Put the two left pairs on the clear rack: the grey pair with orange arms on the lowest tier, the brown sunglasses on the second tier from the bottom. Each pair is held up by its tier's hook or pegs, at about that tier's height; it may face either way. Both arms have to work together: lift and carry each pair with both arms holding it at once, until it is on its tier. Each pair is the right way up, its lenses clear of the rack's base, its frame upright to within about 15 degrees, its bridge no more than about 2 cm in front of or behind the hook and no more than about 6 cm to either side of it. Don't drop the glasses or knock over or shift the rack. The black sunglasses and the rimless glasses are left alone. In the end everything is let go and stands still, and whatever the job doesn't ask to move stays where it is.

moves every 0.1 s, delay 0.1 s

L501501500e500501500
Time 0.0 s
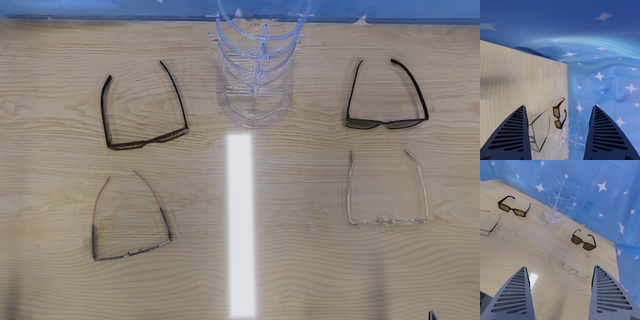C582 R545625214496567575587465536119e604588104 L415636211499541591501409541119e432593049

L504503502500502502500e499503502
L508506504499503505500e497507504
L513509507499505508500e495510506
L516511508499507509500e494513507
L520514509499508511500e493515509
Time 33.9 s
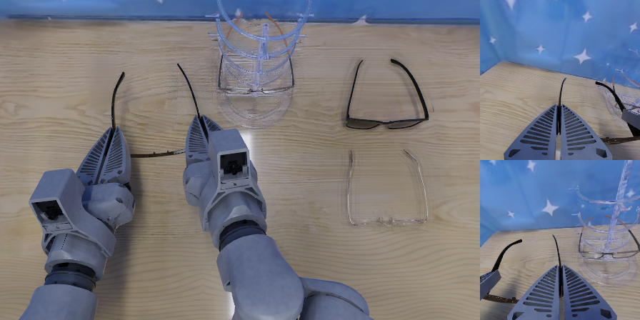C582 R486657288474564572596520518004e574605173 L451657283501555584598483510005e417632140

R512497491500502500497 L511497494499502500496
R508499493 L507499496
R508499493500502500496 L508498496500501500496
R510497493 L510497496500502501496
R511497492499502500497e512492496 L511497495
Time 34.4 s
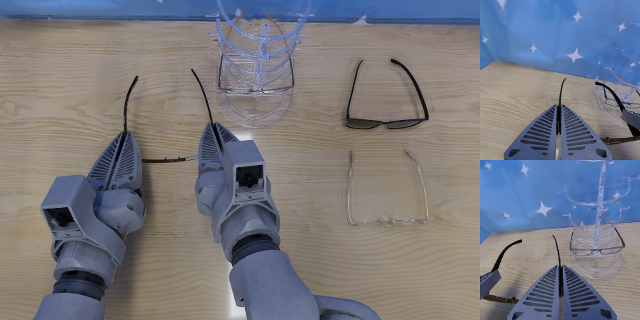C582 R491656284476564573597519515004e578604170 L457656281504555584598483507005e419632139

R512497492e513491496 L511497495500502500496
R508495496 L507496497
R509496495501501500497 L508497497
R511496495501502500497 L510497497500502501495
R512496494500502500497 L511497496
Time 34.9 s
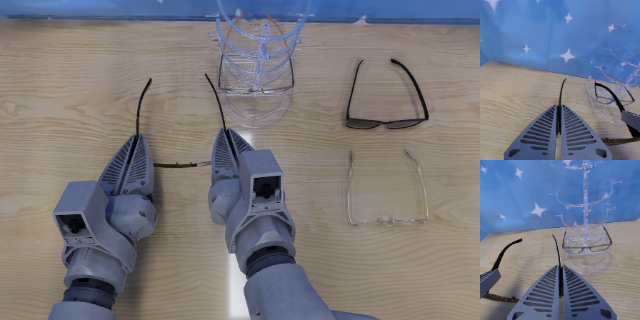C582 R497654282478564574597519512004e583601168 L462654279506554584598482505005e420632139

R512495494500502500497 L512497496500502501495
R509496495 L508498498
R509497495500501501497e509491497 L508498498499502500496
R510496495500502501497e510490496 L510497498
R513493497 L512495498500502500495
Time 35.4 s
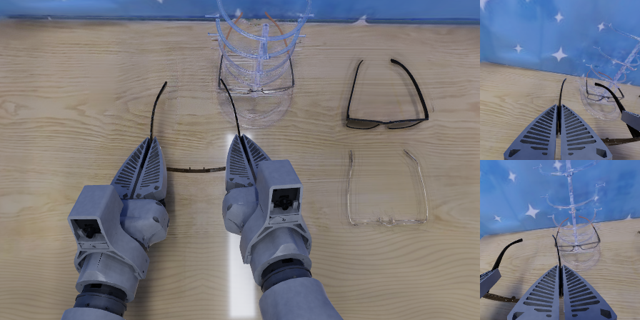C582 R502653279481564574598519509004e587599165 L468652278509555583598482501005e422632140

R513493497500502500497 L512495499
R509495497 L508497499
R509495497500502500497 L508496500500502501495
R511495497 L510496500e499498506
R513495497501502500497 L512496499500502501495
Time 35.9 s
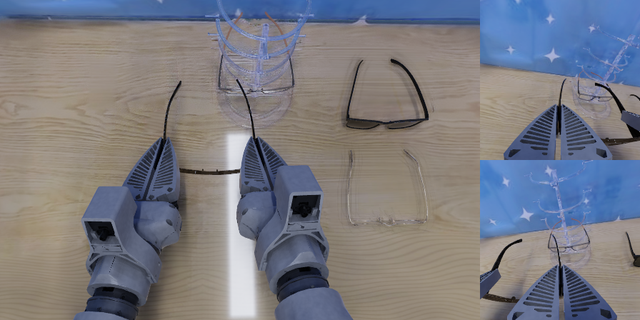C582 R508650277483564575598519506004e591596163 L474650277511554583598482498005e424632141

R513496496 L512496500500502501496
R509497497500502500497 L509498500
R509497498 L509498501500502500496
R511496498500502500497e508489497 L511497501
R513495498e509488495 L513496501500502501496
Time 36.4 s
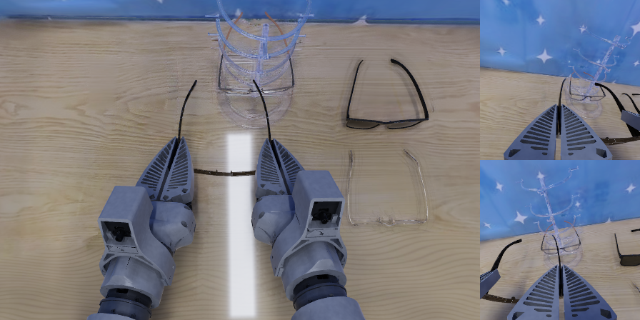C582 R514649276486563576598519502004e594594160 L480648277514554583598482495005e425631144

R514492499501502500497 L513495502500502501495
R509494500 L508497502
R508496502 L507499504500501501495
R510496504500501501497 L509499506
R512495505 L511497507500501500495
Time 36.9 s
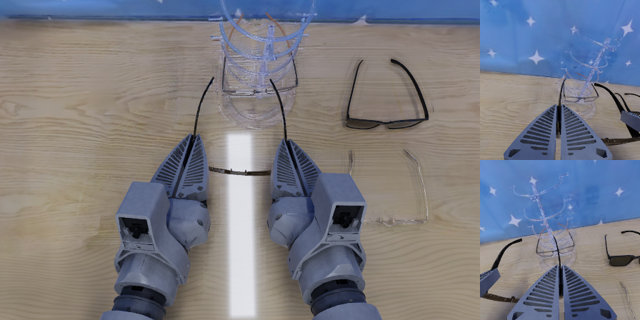C582 R520647276488563577598519500004e597590158 L486646278517554583598482492005e427630147

R512494506500502500497 L511497508500501500495
R508495505 L507498506
R504497509 L504498509
R504498513501499500497 L503499512
R504497516 L503499515
